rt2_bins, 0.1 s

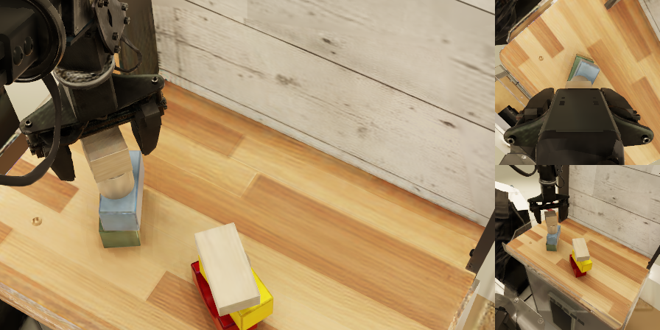R 265 105 111, 0 1 -100, 80 -60 0, 51. Camera 17 -154 612, 48 27 -84, 49 -87 0

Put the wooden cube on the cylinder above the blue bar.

0 127 128 139 128 127 128 0
